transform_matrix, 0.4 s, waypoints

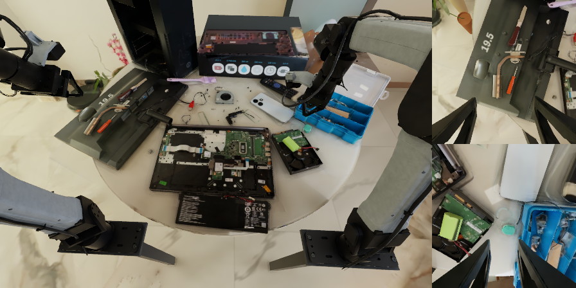R 380 -261 101, 5 7 -100, 87 -50 1, 36. L 323 433 209, 49 -4 -87, -8 -100 0, 71. Camera -77 -2 556, 57 5 -82, 5 -100 -3
right matrix: 0.496 0.867 0.049 0.380 0.864 -0.498 0.068 -0.261 0.083 0.009 -0.996 0.101; gripper: 0.036
left matrix: 0.868 -0.079 0.490 0.323 -0.068 -0.997 -0.039 0.433 0.492 0.000 -0.871 0.209; gripper: 0.071

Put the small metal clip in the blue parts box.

right matrix: 0.470 0.872 0.135 0.338 0.848 -0.489 0.206 -0.096 0.246 0.018 -0.969 0.110
left matrix: 0.869 -0.078 0.489 0.323 -0.068 -0.997 -0.038 0.433 0.491 -0.001 -0.871 0.209; gripper: 0.070
